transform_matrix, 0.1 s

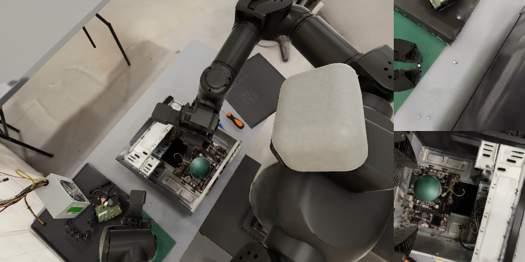R 314 29 254, 8 2 -100, 24 -97 0, 92. L 325 344 48, 7 -12 -99, -87 -50 0, 5. Camera 179 203 985, 20 -29 -93, -82 -57 0
right matrix: 0.966 0.243 0.085 0.314 0.242 -0.970 0.021 0.029 0.088 0.000 -0.996 0.254; gripper: 0.092
left matrix: 0.496 -0.866 0.070 0.325 -0.857 -0.501 -0.123 0.344 0.142 0.001 -0.990 0.048; gripper: 0.005

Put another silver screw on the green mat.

right matrix: 0.966 0.243 0.085 0.314 0.242 -0.970 0.022 0.029 0.088 0.000 -0.996 0.254
left matrix: 0.495 -0.866 0.070 0.322 -0.857 -0.500 -0.124 0.352 0.143 0.002 -0.990 0.042; gripper: 0.000
